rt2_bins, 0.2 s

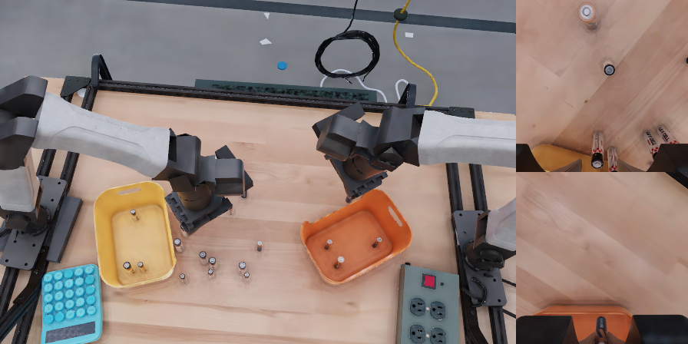R 78 -183 118, 26 14 -95, 55 -83 2, 11. L 7 145 61, 4 -5 -100, -78 -62 0, 39. Camera -307 -7 967, 44 1 -90, 7 -100 2

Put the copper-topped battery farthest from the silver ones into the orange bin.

0 116 113 115 130 128 128 255 128 128 126 128 128 128 123
